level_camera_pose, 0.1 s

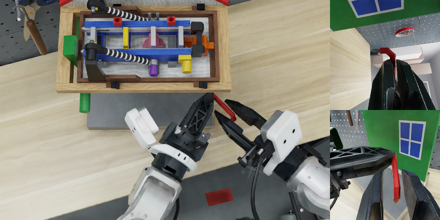R 90 642 174, -73 11 68, 68 10 72, 20. L 63 636 191, 48 6 88, 19 -98 -3, 6. Camera 791, 0 96 26, 100 0 0
R523661293427511568568510572020 L516659298548506588519402497006

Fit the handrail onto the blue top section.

R523661294427511568568510572017 L516659298548506588519402497000
